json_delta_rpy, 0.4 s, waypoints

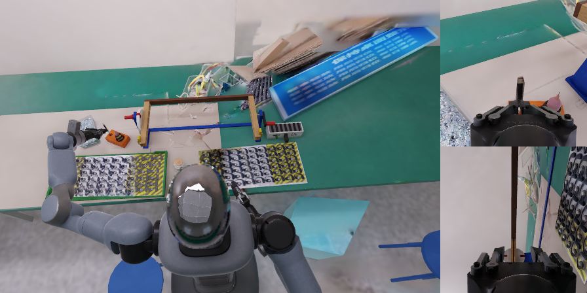R 252 -115 178, 88 47 -3, -3 0 -100, 43. L 645 553 103, 64 -30 -71, -42 -91 -1, 5. Camera -116 -39 1245, 47 -3 -88, -6 -100 0

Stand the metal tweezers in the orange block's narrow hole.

{"right": {"position": {"x": 0.0, "y": 0.0, "z": 0.1}, "rotation": {"roll": 0.0, "pitch": 0.1, "yaw": 0.1}}, "left": {"position": {"x": 0.1, "y": -0.8, "z": -18.2}, "rotation": {"roll": -0.2, "pitch": 0.1, "yaw": 0.2}, "grip": 0.00}}
